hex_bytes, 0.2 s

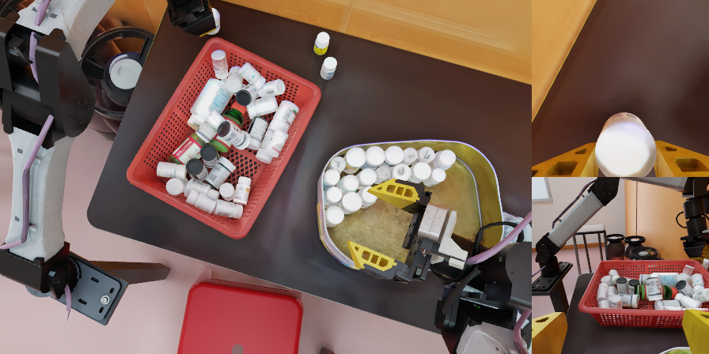R 140 571 64, -92 0 40, 40 2 92, 74. L -103 705 452, 36 93 5, 26 -5 -97, 34. Camera 768, 1 98 21, 100 -1 0

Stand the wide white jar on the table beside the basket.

8008008008008008003697D380085B800800800B76
